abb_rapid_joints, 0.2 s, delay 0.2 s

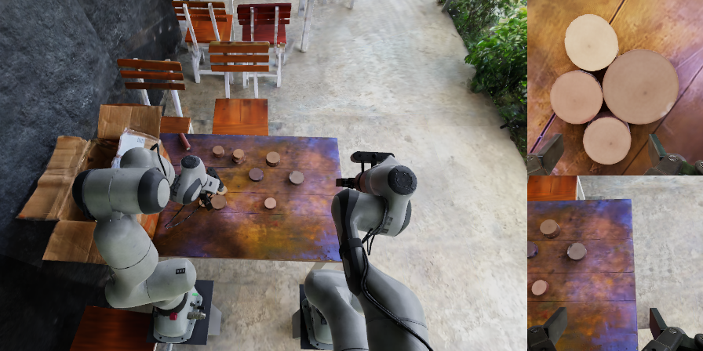R joints -6 -63 -6 -163 -1 126 -9, 350 -345 385, 46 -1 -89, 0 -100 1, 88. L joints 15 15 -18 -150 19 163 36, 427 248 21, 0 1 -100, -82 -57 0, 88. Camera -149 -35 1277, 50 1 -86, 4 -100 1
T_ROB_R: MoveAbsJ [-5.8,-62.9,-5.9,-162.6,-1.4,126.0,-9.2], vmax, fine, tool0;
T_ROB_R: g_MoveTo 87.6;
T_ROB_L: MoveAbsJ [15.1,14.7,-17.5,-150.1,18.8,163.0,35.5], vmax, fine, tool0;
T_ROB_L: g_MoveTo 87.8;

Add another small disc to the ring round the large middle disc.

T_ROB_R: g_MoveTo 87.7;
T_ROB_L: MoveAbsJ [17.6,13.4,-18.8,-144.2,12.1,155.9,35.8], vmax, fine, tool0;
